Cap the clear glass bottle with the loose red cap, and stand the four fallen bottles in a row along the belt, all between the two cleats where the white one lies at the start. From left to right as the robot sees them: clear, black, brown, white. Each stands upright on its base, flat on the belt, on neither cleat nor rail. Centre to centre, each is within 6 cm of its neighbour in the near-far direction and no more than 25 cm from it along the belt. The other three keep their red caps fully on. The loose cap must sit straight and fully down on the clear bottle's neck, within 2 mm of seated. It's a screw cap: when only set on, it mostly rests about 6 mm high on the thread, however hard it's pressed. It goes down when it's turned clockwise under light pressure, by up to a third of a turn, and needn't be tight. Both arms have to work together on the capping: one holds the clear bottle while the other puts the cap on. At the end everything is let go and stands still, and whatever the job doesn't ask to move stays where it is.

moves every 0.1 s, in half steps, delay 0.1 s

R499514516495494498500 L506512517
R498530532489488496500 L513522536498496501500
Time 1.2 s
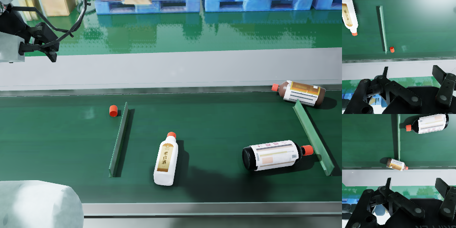C541 R604575385501586551400500502088e589532235 L424578387501588547400500502089e434532238

R497564571480472492500 L528548580497492499490
R495592609471460487500 L543572619496488500490
R499614643463450483500 L555600649491486500483
R500626665458446478500 L560618664488486499493
R502632677456446475500 L558638659488486497488
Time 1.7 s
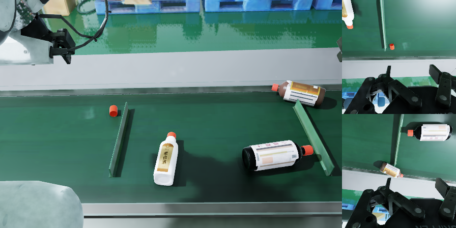C541 R603588395497592539402504483088e593520252 L429588400498588548400499497075e434521252

R505636683458446469500 L552646653489488496495
R506634682463446465500 L543660633490488498492
R506632677466446463500 L532668616493490499500
R506628673470446461500 L524672604494490501493
R506624671474448460500 L521674597496490500500
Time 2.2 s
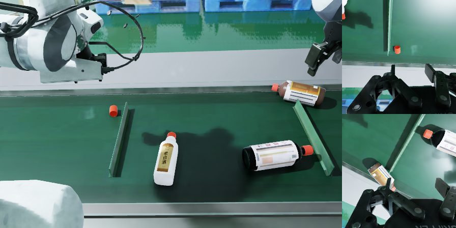C541 R602614423505599515415512449088e593507302 L438617422496591542400500491063e437507293

R505622669478448460500 L519668593497492499494
R502622668480448459500 L521660592498492496500
R501616662482452460500 L514638587500494496500
R502610655485454461500 L508618581
R501594635490462465500 L501586566
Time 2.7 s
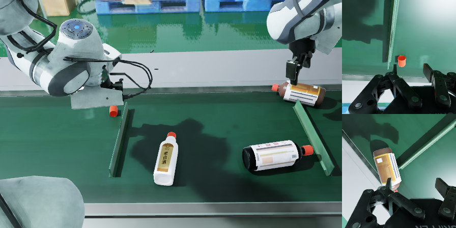C541 R602638450526596507439522424088e584519340 L441648434494592539401499486057e434512329

R503576615491466469500 L503558552
R503550588493476477500 L502526537
R505528564496482482500 L503504525
R507504541497488488500 L502490517
R507490523498492492500 L500488513
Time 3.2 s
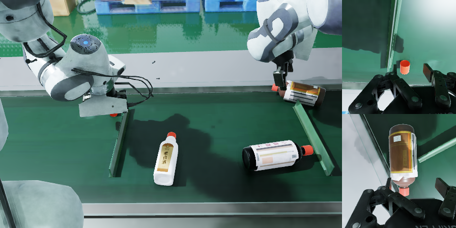C541 R602654467539592508456526414088e578536358 L441659440494592539401500486057e435519343

R508484512499494494500 L501488511
R507482505497496495500 L501490511
R508484503497496495500 L502490508
R507486501497498495500 L503494505
R505488502 L501496502
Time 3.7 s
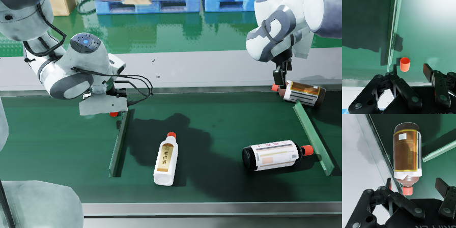C541 R602653469541591509459527413088e578537359 L441658441494591540401500486057e435519343

R503492501
hold
hold
hold
hold
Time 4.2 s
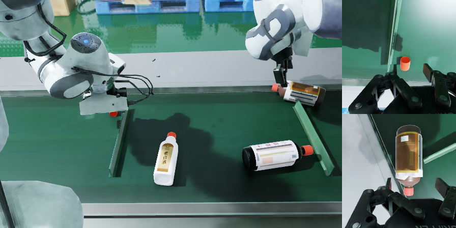C541 R603652470542590509460527413088e578537359 L441658442494591540401500486057e434519343

hold
R502508499 L499504503492500497500
R504514500 L497508508484500494500
R509524500 L493522521465502488494
R512532503 L488532530451502482494
R518544505 L490544543440506474490
R520554510 L500554554435506467495
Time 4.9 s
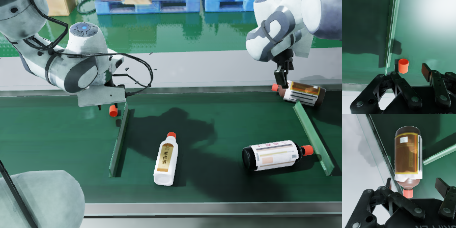C541 R604654469543590507459526413088e578538359 L439658443496597525401500484051e428521344

R522560514 L514564560439508467494
R526562516 L527570565444506467500
R525560519504498505500 L537570558458506469500
R526556521506498504500 L542564549469506473500
R523550520506498504500 L541548533478504477500
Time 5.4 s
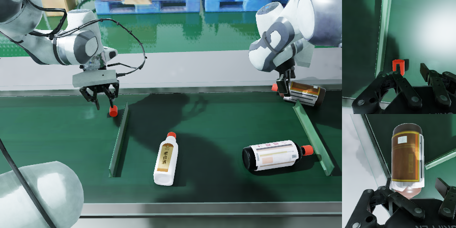C541 R608663469543590507460526412088e578542362 L434666451506600493401504485045e417534357

R520546519 L539532521484504481500
R500500500500500500500 L500500500500500500500
R500500500 L500500500
R497494499
R496496497 L505498496
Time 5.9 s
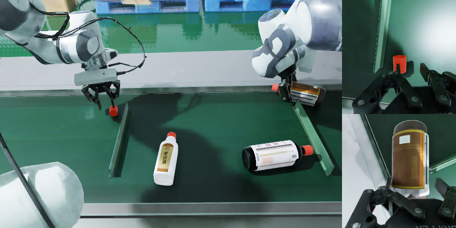C541 R610667470543590508461526412088e579545364 L434669455507599490401506484045e416540361

R496498497 L511500495
R496498497 L513500494
R496498497 L511500495
R496498497 L508500494
R496498497 L504500494
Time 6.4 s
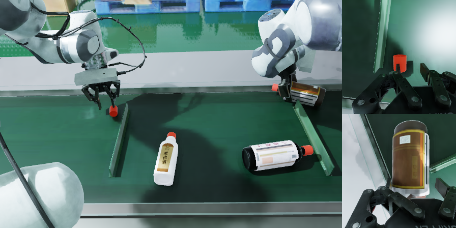C541 R610667470544590508461526412088e579545364 L434668455507599490401505485045e416540361

R496498497 L502500495
L502500495
L502500495
R501498497 L502500495
L503500496
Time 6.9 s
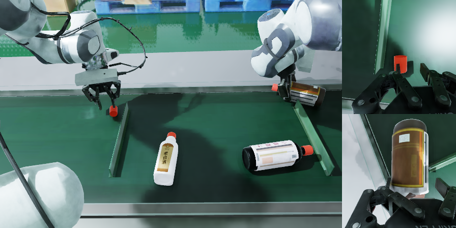C541 R609667469543590507461526412088e579545364 L435669455507599490401505485045e416540361

L501498497
hold
hold
hold
hold
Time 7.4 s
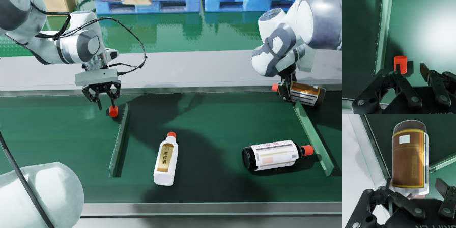C541 R610667469543590507460526412088e579545364 L435669454507599489401505484045e416540361

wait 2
R502502499 L504492500
R503504501 L509482500
R504506505 L517482503496504502500
R507508505503500501500 L527484505493506504500
R507512505 L536492505487506506500
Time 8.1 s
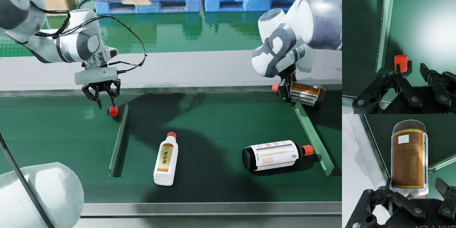C541 R610667469543590507460526412088e579545364 L435667454507599490401506484045e417539361

R506514508 L538498510484506508500
R505518511 L529506515487504509500
R504520513504498503500 L515516517492500506500
R505524515 L505530515494498505500
R505526515 L497540512495496503500
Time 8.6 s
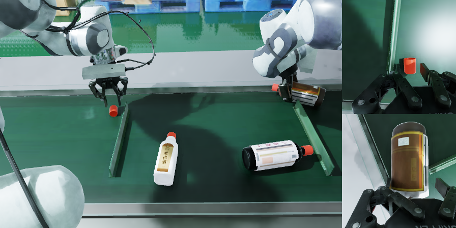C541 R611667469543590507459526412088e580545364 L441665453504599485401502489045e420539362

R506528517 L497540512495496504500
R505532520 L498538514
R505532520 L502534517
R503532519 L502530521
R503530519 L502526521
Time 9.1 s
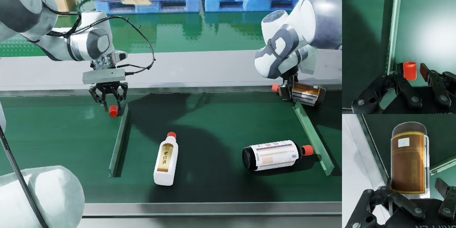C541 R612668469542590507459526413088e580545365 L441669452505598482401502488045e420541363

R503530519 L500524522
R503532519 L500522522
R503532519 L500522522
R503530519 L500520522
R501526515 L500520522
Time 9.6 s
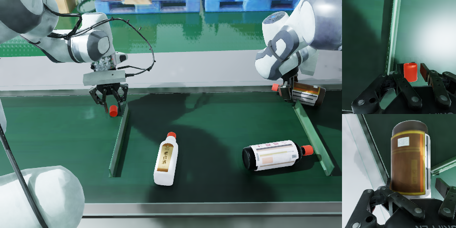C541 R612670470542590508459527413088e581546365 L441671451505598482401503488045e420542364

R500524513501500502460 L500518522500498504460
R499522512501500502460 L500518522500498504460
R499522512501500502460 L500516522500498504460
R496532497496500502460 L497512517500500504472
R495526498496500502460e495518509 L496510515502500504472
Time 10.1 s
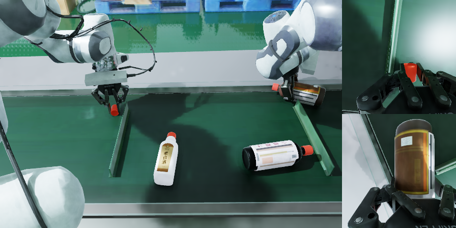C541 R613669472542590510459528413074e581546365 L441672453504598482401502487028e420543365

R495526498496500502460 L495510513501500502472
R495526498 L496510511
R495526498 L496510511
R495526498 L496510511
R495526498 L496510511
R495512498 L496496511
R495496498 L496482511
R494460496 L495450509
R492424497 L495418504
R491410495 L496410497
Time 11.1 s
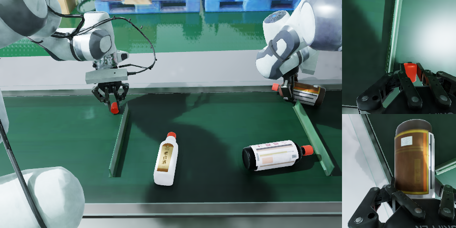C541 R612669471542590510459528413074e581546365 L441670455504598483401501486028e421543365

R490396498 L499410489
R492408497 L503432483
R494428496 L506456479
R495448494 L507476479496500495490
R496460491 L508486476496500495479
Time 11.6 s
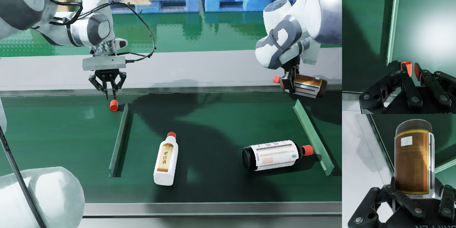C541 R612660472542590509459528413074e581543363 L440660457501599484401499487017e422539362

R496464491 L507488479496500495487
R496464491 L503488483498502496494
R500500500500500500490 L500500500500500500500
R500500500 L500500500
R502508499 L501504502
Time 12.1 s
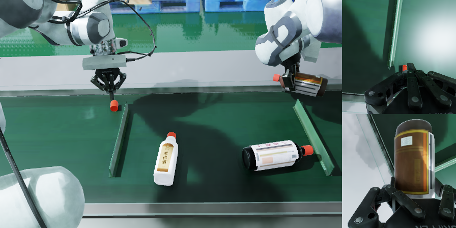C541 R611659472541591509459527413074e582542363 L441658455503598482401500486000e422538362

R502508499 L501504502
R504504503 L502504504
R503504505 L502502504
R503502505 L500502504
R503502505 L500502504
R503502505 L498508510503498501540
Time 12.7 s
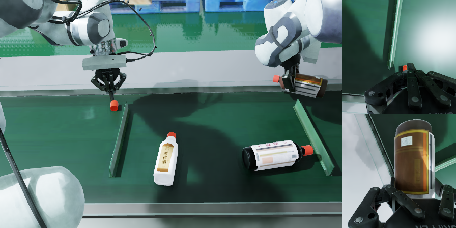C541 R611659471541591508459526413074e581542362 L441659455503598482401500486000e422538362

R503504505 L497512517505498502540
R503506505 L494524529512496501540
R500506504 L489536541517494503536
R500506504 L485544543518494505522
R500506504 L484546541518492505509
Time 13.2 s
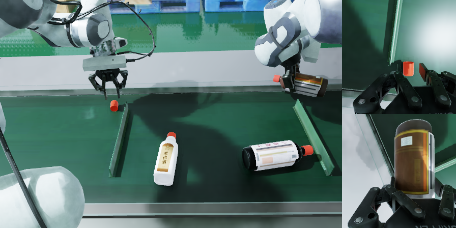C541 R612659471542591508459527413074e581542362 L441660458503599487401502485046e422538362

R500504504 L488540535514494506500
R500502504 L489532528510496506500
L490524520508498507500
L491518518506498508500
L490516516504498509500
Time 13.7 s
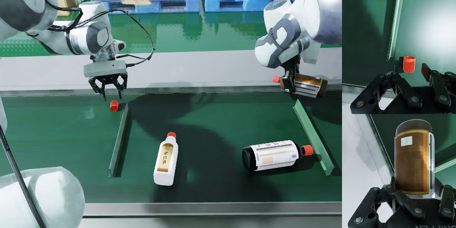C541 R612660472542591509459527413074e581542363 L440664461505600493402503483051e422540363

L489514514504498507500
L489514514504498507500
L489514514504498507500
L493514512503500505500
L496512511
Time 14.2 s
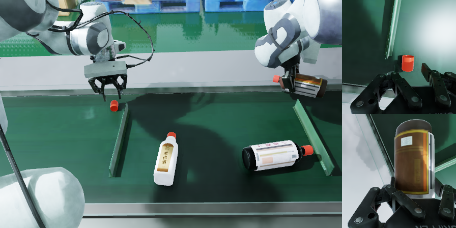C541 R612659472542591509459527413074e581542363 L439665462502600494402501482051e422540363

L498506510
L498502510
L497498508
L498496505
hold
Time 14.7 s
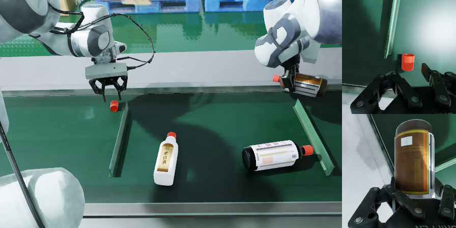C541 R611659472542591509459528413074e581542363 L439666463501600495402500482051e422541364

hold
hold
L500500496
L500500496
L500500496
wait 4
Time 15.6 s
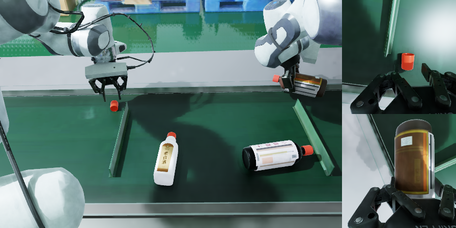C541 R611659472542590509459528413074e581542363 L439666463501600495402500482051e422542364

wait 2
L501506497500504500500
L500512496500506500500
L500522496500510500500
L500530496500512500500
L500534496502510499500
L499536498502508499500
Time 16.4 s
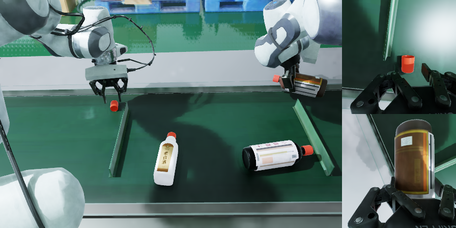C541 R612659472542590509459527413074e581542363 L439668462500600493401499485051e422543365

L499532503504506498500
L500528504504506500500
L499522507504504500500
L499518507504504500500
L500514509506504499500
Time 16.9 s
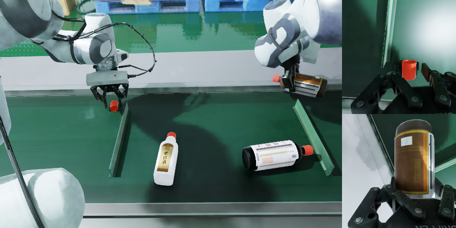C541 R612659472542590509459527413074e581542363 L439673461500600492401499486051e422545366

L500512509506504499500
L500508509505502497500
L499506507
L499506507504502498460
L499504507504502498460
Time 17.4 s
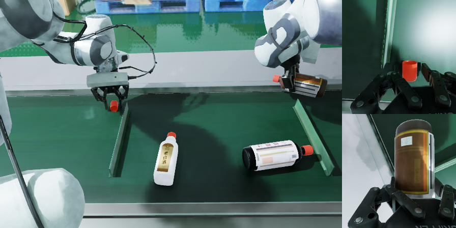C541 R612659472542590509459527413074e581542363 L439674461500600493401499487050e422545366

L499504507504502498460
L500504504504502498468
L501502502502502499472
L502502499500502500472
L502502499500500500472
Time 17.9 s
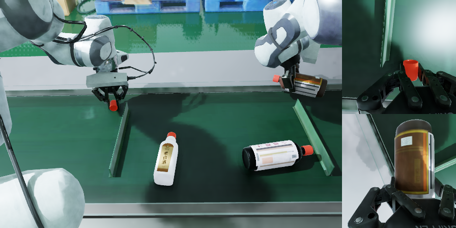C541 R612659472542590509459527413074e581542363 L439674462500600494401500488029e422545366

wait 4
L502496499
L502490499
L502472499
L502454499
L501428497
L502408495
L504408489
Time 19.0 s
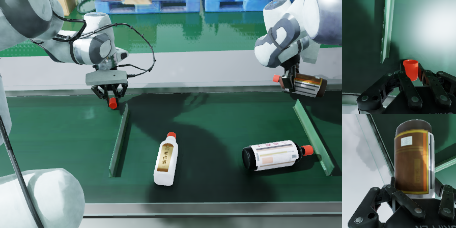C541 R612659472542590509459527413074e581542363 L438671464500600496401499488029e422544366

L506418481495498498490
L508444476494498496490
L509466473493498495490
L510482471491498495490
L510488471491498495490
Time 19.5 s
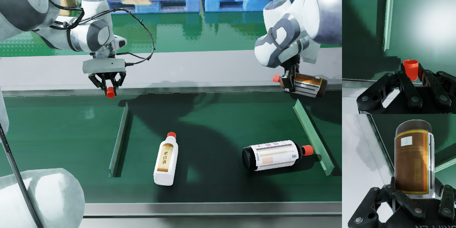C541 R612659472542590509459527413074e581542363 L438661466498600498401498488029e423539363

L508486471491498495490
L509486473493498495490
L507484479494500496490
L503484483
L499488489
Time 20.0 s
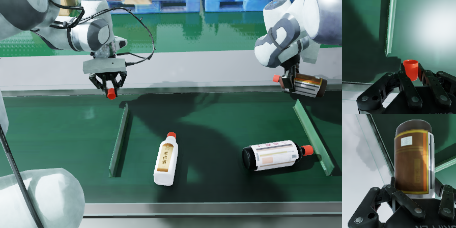C541 R612659472542590509459527413074e581542363 L439661463500600495401500488029e423539362

L497494495
hold
hold
L501504502
L502504504
